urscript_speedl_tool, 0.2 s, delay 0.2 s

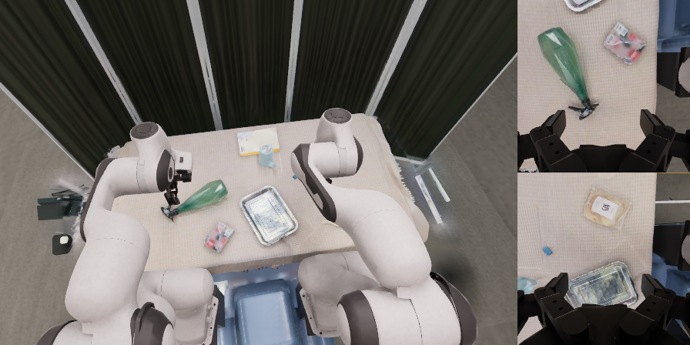R 194 881 503, 1 100 -1, 9 -1 -100, 85. L -307 872 459, -1 100 -1, 7 0 -100, 85. Camera 1194, -2 85 52, 100 3 0

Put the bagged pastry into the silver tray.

speedl(in_tool([0.061, 0.005, 0.095, 0.01, 0.00, -0.46]), a=5) # right
rq_move(0) # right
speedl(in_tool([0.000, 0.000, 0.000, 0.00, 0.00, 0.00]), a=5) # left
rq_move(0) # left
